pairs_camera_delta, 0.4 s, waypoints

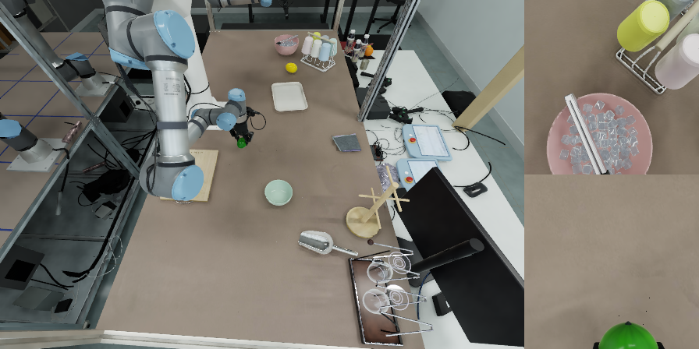R -109 -181 1260, 2 56 83, 92 32 -24, 49. L 184 -1173 1672, 20 55 81, -2 83 -56, 88. Camera 1009, -3 -56 -83

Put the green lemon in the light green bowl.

R: position x=+9 y=-11 z=-48 rotation rx=-0.1 ry=-0.1 rz=+0.1 grip=-40
